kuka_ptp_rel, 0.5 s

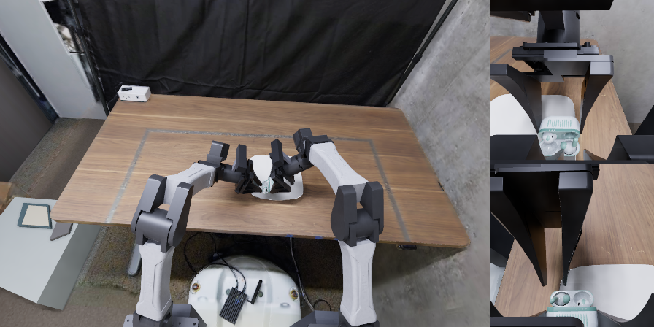R joints 12 133 116 -63 -47 -75, 447 -59 80, -4 74 -67, 100 2 -3, 58. L joints -15 122 82 -9 66 45, 426 -8 88, 3 -95 -30, -100 -4 2, 24. Camera -54 44 826, 62 0 -78, 4 -100 3

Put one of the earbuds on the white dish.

R: PTP_REL {A1 -0.01, A2 0.00, A3 0.23, A4 -0.06, A5 -0.09, A6 0.03}
R: GRIP(18.0)
L: PTP_REL {A1 -0.16, A2 0.02, A3 0.09, A4 -0.06, A5 -0.20, A6 -0.12}
L: GRIP(23.0)
